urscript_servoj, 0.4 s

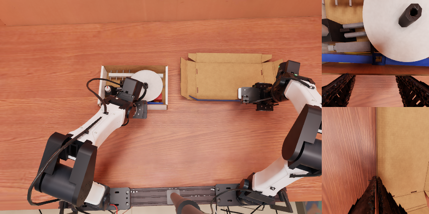R joints -20 107 66 -43 -20 -107, 345 -320 41, 22 27 -94, 98 -6 21, 2. L joints -21 97 51 -27 -7 -17, 323 144 41, 32 0 -95, -5 -100 -2, 80. Camera 38 30 885, 33 0 -95, -3 -100 -1
servoj([-0.3549, 1.8755, 1.1460, -0.7484, -0.3467, -1.8737]) # right
rq_move(248) # right
servoj([-0.3751, 1.6899, 0.8949, -0.4713, -0.1254, -0.3016]) # left
rq_move(32) # left

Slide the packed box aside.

servoj([-0.3948, 1.7147, 0.9654, -0.8155, -0.3063, -1.9133]) # right
rq_move(255) # right
servoj([-0.3222, 1.8611, 1.0938, -0.4940, -0.1084, -0.2754]) # left
